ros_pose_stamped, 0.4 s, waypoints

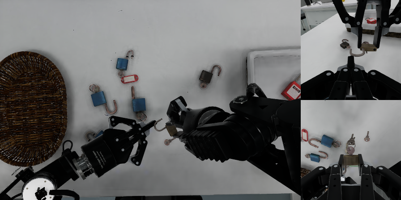R 314 -38 122, 0 35 -94, -86 -47 -18, 29. L 323 16 112, 51 -80 -31, -86 -48 -17, 0. Camera 311 5 703, 12 2 -99, 1 -100 -2
right_pose: {position: {x: 0.3139, y: -0.0377, z: 0.1220}, orientation: {x: -0.854, y: 0.490, z: 0.086, w: 0.153}}
right_gripper: {position: 0.0292}
left_pose: {position: {x: 0.3230, y: 0.0164, z: 0.1118}, orientation: {x: 0.671, y: -0.450, z: 0.539, w: 0.238}}
left_gripper: {position: 0.0000}

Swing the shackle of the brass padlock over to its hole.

right_pose: {position: {x: 0.3139, y: -0.0377, z: 0.1221}, orientation: {x: -0.854, y: 0.490, z: 0.087, w: 0.152}}
right_gripper: {position: 0.0000}
left_pose: {position: {x: 0.3218, y: 0.0001, z: 0.1452}, orientation: {x: 0.671, y: -0.450, z: 0.539, w: 0.236}}
